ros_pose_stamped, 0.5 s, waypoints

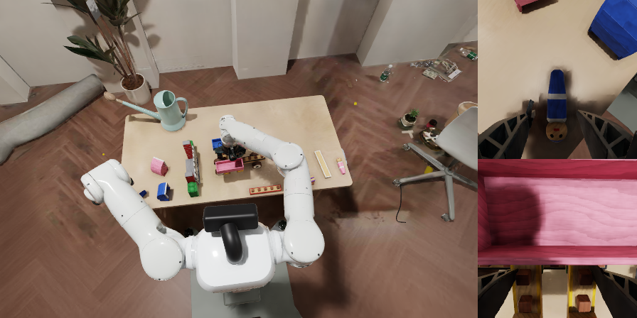R 503 1 114, 0 0 -100, -12 99 0, 77. L 350 486 49, 18 -19 -97, -73 -69 0, 47. Camera -138 -21 1304, 46 -1 -89, -6 -100 -2
right_pose: {position: {x: 0.5027, y: 0.0007, z: 0.1137}, orientation: {x: 0.062, y: -0.998, z: 0.002, w: 0.001}}
right_gripper: {position: 0.0771}
left_pose: {position: {x: 0.3503, y: 0.4858, z: 0.0495}, orientation: {x: 0.911, y: -0.392, z: 0.119, w: 0.053}}
left_gripper: {position: 0.0467}

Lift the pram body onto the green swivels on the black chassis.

right_pose: {position: {x: 0.5026, y: 0.0008, z: 0.1091}, orientation: {x: 0.062, y: -0.998, z: 0.002, w: 0.002}}
right_gripper: {position: 0.0708}
left_pose: {position: {x: 0.3502, y: 0.4859, z: 0.0495}, orientation: {x: 0.911, y: -0.391, z: 0.120, w: 0.052}}
left_gripper: {position: 0.0457}
